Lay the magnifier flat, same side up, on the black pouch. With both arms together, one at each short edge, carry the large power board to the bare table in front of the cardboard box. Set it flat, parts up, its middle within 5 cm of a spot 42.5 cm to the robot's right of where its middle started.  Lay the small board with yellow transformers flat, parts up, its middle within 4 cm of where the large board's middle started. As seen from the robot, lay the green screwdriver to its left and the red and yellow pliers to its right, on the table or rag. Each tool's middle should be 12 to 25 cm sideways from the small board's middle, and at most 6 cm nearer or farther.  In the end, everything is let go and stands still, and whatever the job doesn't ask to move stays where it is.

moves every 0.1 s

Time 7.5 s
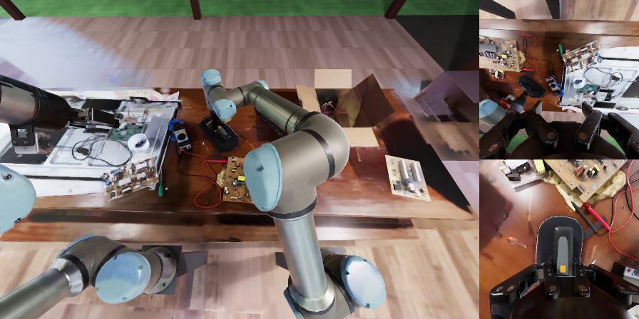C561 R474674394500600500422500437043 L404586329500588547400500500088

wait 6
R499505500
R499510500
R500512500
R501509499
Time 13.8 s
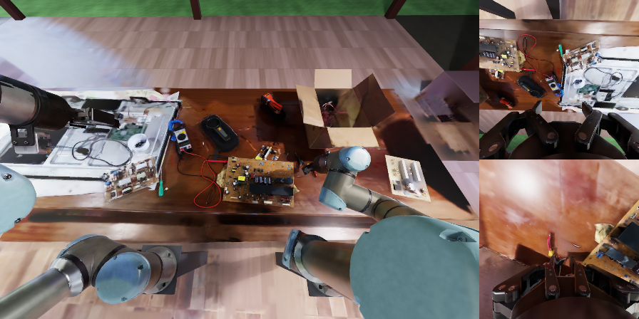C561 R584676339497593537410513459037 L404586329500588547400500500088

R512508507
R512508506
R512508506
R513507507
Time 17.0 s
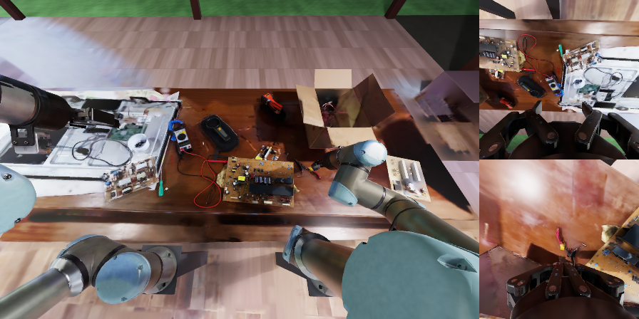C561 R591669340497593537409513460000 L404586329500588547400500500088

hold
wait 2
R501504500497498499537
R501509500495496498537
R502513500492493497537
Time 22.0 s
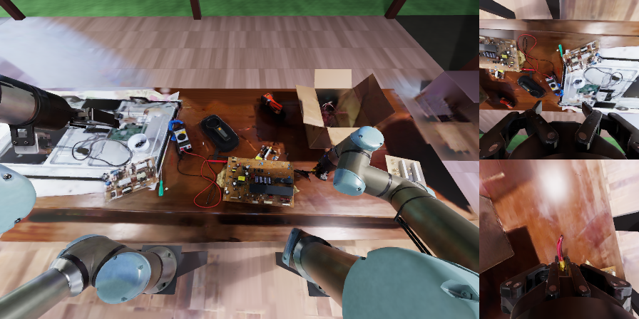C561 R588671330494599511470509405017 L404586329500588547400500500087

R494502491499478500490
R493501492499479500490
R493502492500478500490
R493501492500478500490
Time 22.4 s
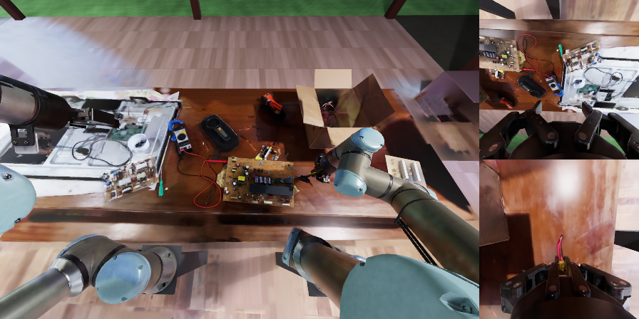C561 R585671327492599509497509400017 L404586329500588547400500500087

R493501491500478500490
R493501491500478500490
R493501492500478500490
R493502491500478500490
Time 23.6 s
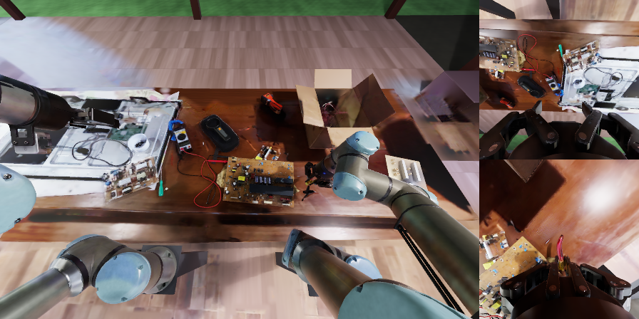C561 R579672318488599500571509430017 L404586329500588547400500500087

R494505492500480500490
R495510493500485500490
R496514495499488500490
R498516497500494500490
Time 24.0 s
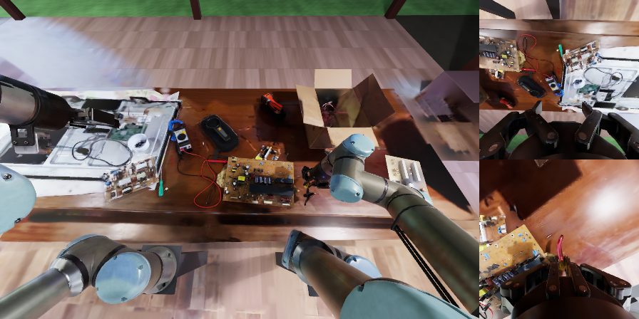C561 R577675316488599498582509444017 L404586329500588547400500500087

R499515498500497500490
R499510499
R500509499
R500509499
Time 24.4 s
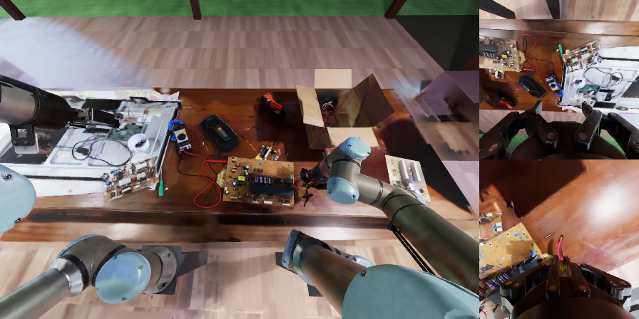C561 R577679316488599498583509445017 L404586329500588547400500500087

R499511499
R499507500
R499506500
R500506499
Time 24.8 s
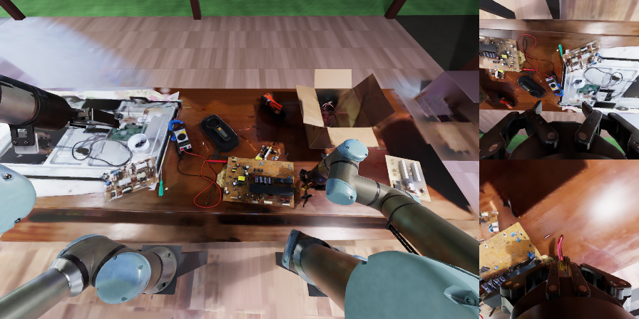C561 R577681316488599498583509445017 L404586329500588547400500500087

R499508499
R499508499
R499506500
R500505499
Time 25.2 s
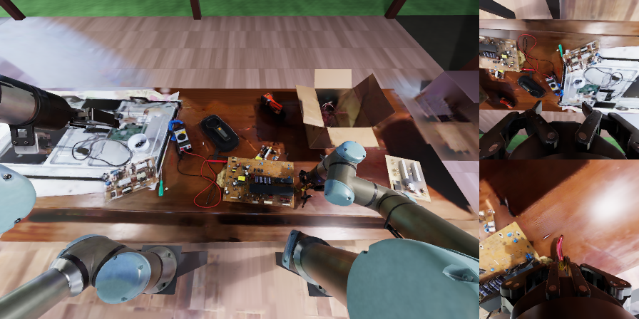C561 R577684316488599498583509445017 L404586329500588547400500500087

R499505499
R499505499
R499505500
R500504499
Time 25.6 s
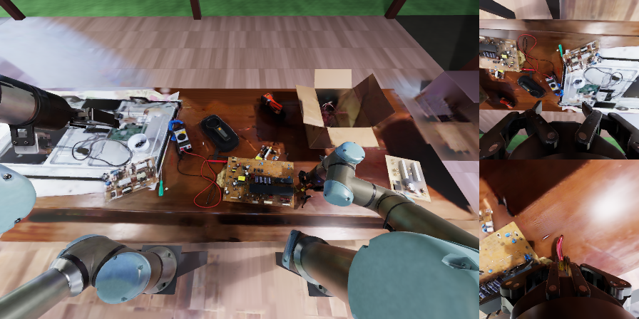C561 R577685316488599498583509445017 L404586329500588547400500500087

R499505499
R499504499
R499504500
R500503499
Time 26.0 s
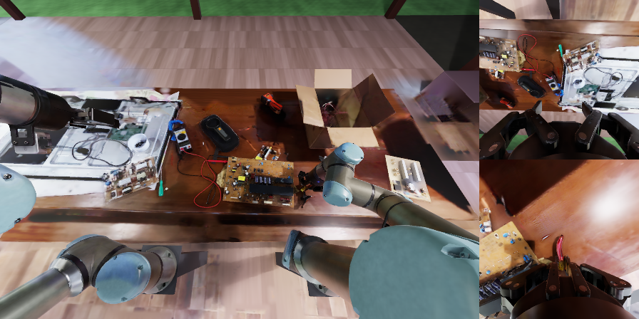C561 R577686316488599498583509445017 L404586329500588547400500500087

R499503499
R499503499
R499504499
R499504499
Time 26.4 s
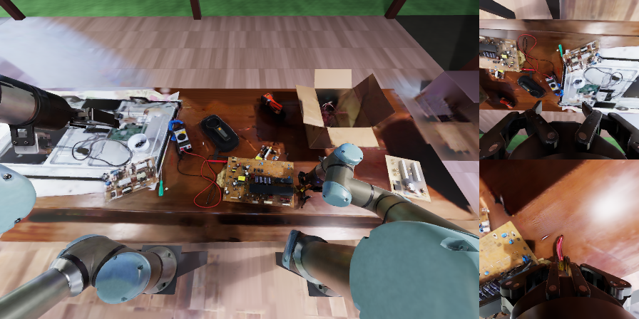C561 R577687316488599498583509445017 L404586329500588547400500500087

R499504499
R500504500
R500503499
R500503499
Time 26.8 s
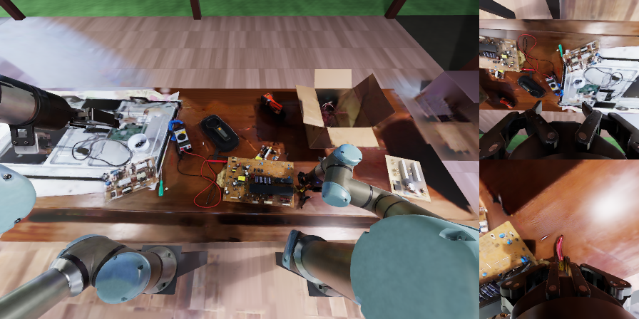C561 R577688316488599498583509445017 L404586329500588547400500500087

hold
hold
hold
hold
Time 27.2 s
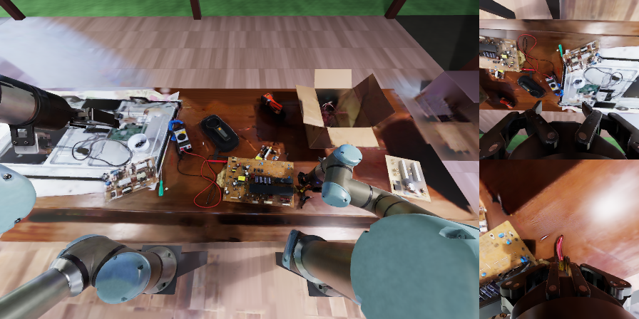C561 R577688316488599498583509445017 L404586329500588547400500500087

R499501500499499500518
R499501500499499500518
R500500500500500500518
R500500499500500500511
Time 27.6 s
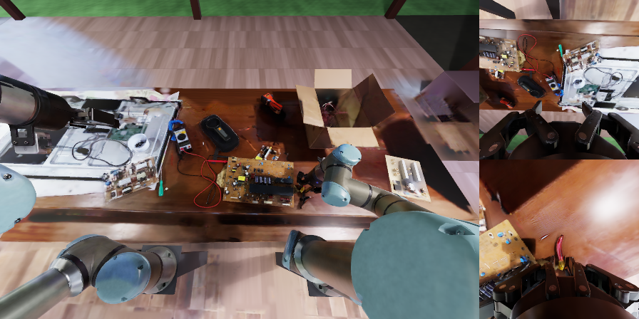C561 R577688315488599497583509446035 L404586329500588547400500500087

R500492500
R500485501
R500472501
R500464500
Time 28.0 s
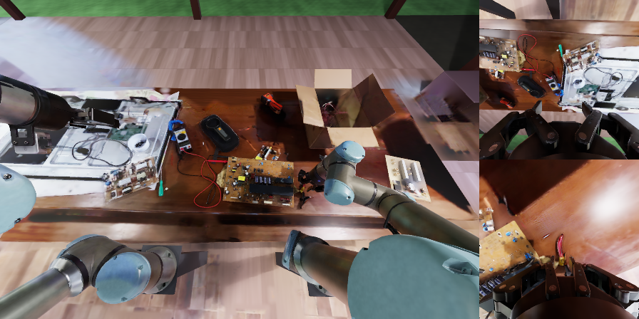C561 R577682315488599497584509446035 L404586329500588547400500500087

R498455508503501508492
R495451516505501516492
R495454521507502522492
R494459519507501522500
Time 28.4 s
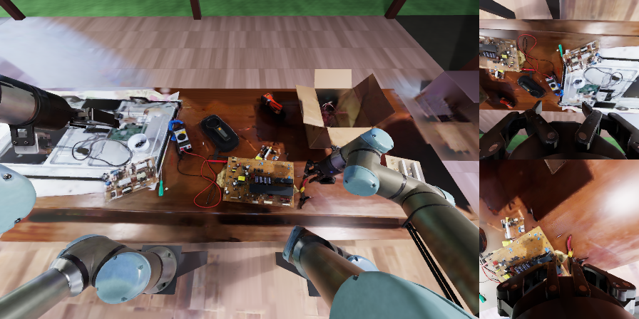C561 R575666320469595503579528446027 L404586329500588547400500500087

R497477511505501514500
R499489505502500506500
hold
hold
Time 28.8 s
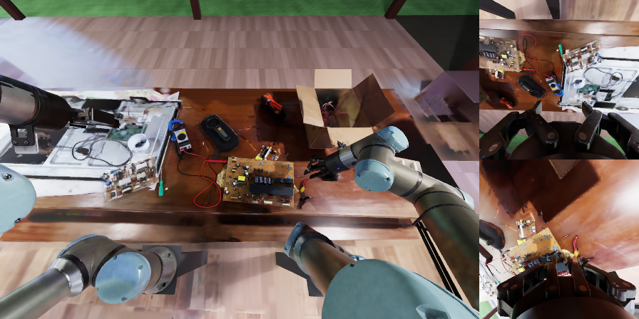C561 R575661322461592506576536446027 L404586329500588547400500500087

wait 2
R500500500500501500500
R500501501499503501500
R499502501498505501500
R499503502497508502500
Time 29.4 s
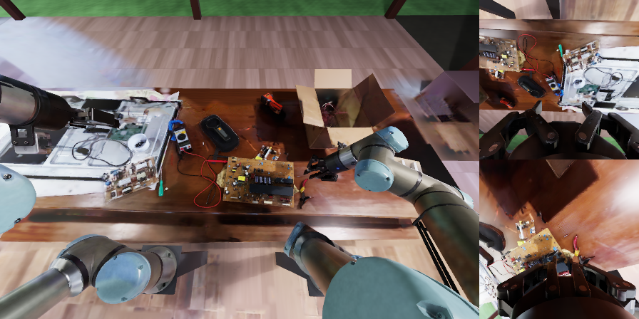C561 R575662323460592506574536443027 L404586329500588547400500500087

R499503502496511502500
R499504502494514504500
R499504502493516504500
R499505503492518505500
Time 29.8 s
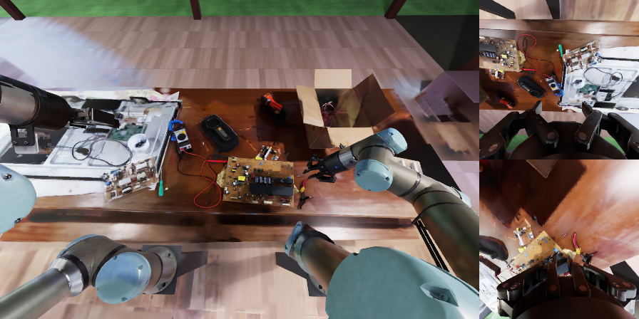C561 R574663323458590506561534428027 L404586329500588547400500500087

R498505504491520505500
R498507504489523505500
R498507504488524506500
R499507504488525506500
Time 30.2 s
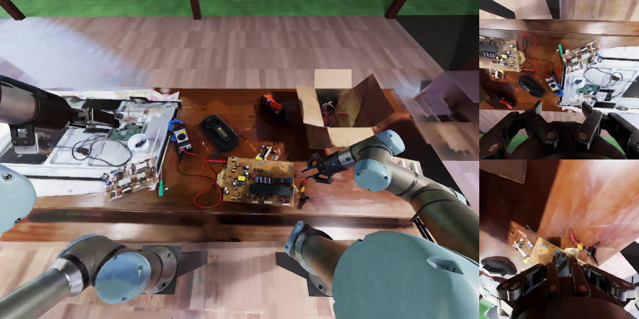C561 R573665325453588507536526410027 L404586329500588547400500500087

R498507504487526507500
R498507504486527507500
R498508504485528507500
R498508505485528507500
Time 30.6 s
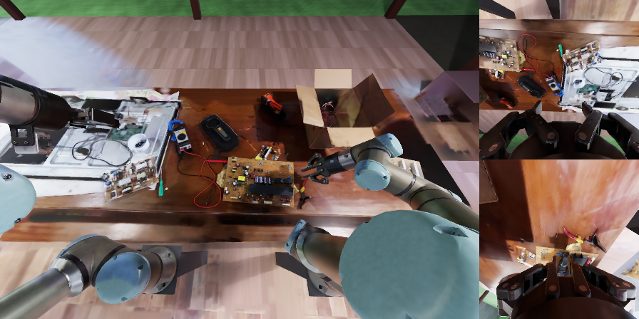C561 R573668326449585508502511401027 L404586329500588547400500500087

R498508505484529508500
R498507505483529509500
R498507504482529509500
R498507504482528508500
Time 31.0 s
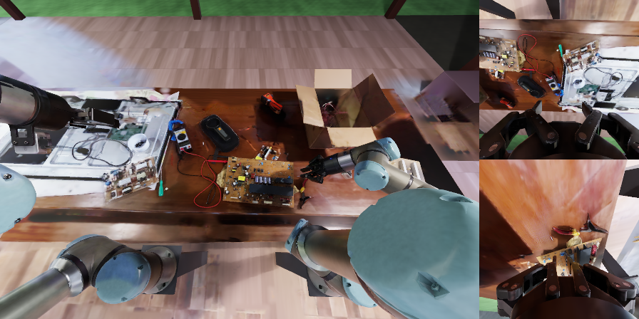C561 R572670328443582509471491405027 L404586329500588547400500500087

R498507505482528508500
R499507505482527508500
R499507505482527509500
R499507504482525509500
